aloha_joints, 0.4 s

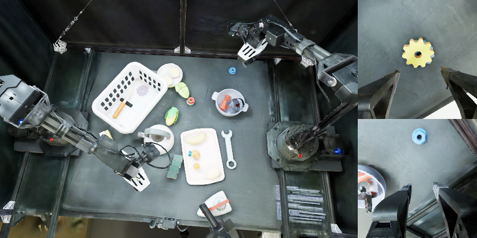R joints -60 6 14 1 69 -16, 316 -278 130, 1 0 -100, 73 -68 1, 31. L joints -25 12 22 1 57 -73, -160 146 56, 1 1 -100, -69 -72 -1, 60. Camera -249 -24 942, 34 2 -94, 6 -100 0
[-0.440, 0.204, 0.376, 0.012, 1.001, -1.275, 0.98, -1.050, 0.108, 0.236, 0.011, 1.213, -0.280, 0.51]

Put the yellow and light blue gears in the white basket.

[-0.437, 0.220, 0.394, 0.013, 0.964, -1.271, 0.99, -1.050, 0.108, 0.236, 0.011, 1.213, -0.280, 0.53]
